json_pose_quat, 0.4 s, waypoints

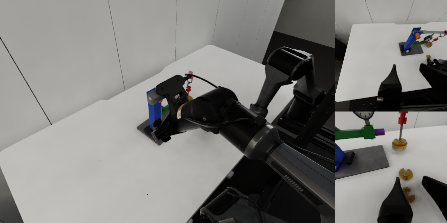R 276 -68 28, 84 -21 -50, -24 -97 0, 51. L 222 257 292, 64 -9 -76, -10 -99 3, 62. Camera -30 517 686, 50 -52 -69, -72 -69 0
{"right": {"position": [0.276, -0.068, 0.028], "rotation": [0.062, 0.859, -0.106, 0.497], "gripper": 0.051}, "left": {"position": [0.222, 0.257, 0.292], "rotation": [0.033, 0.937, -0.041, 0.345], "gripper": 0.062}}

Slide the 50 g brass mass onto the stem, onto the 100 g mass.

{"right": {"position": [0.306, -0.075, 0.010], "rotation": [0.060, 0.860, -0.108, 0.495]}, "left": {"position": [0.223, 0.257, 0.290], "rotation": [0.032, 0.939, -0.042, 0.340]}}
